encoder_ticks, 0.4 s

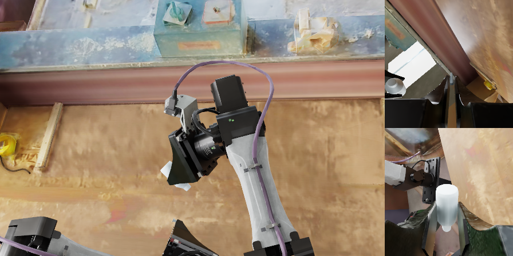R joints 38 120 119 -66 -59 -24, 261 145 234, -37 81 -46, 82 5 -57, 27. L joints -75 79 44 -61 -59 20, 187 118 140, 81 28 -51, -58 28 -77, 7. Camera -37 -219 1089, 40 37 -84, 44 -88 -18
2476,3411,3401,1298,1372,1777,27,1192,2949,2551,1352,1376,2271,7

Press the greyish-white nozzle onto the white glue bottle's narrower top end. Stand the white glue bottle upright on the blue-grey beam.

2530,3468,3408,1251,1277,1756,0,1068,2887,2499,1358,1274,2274,0
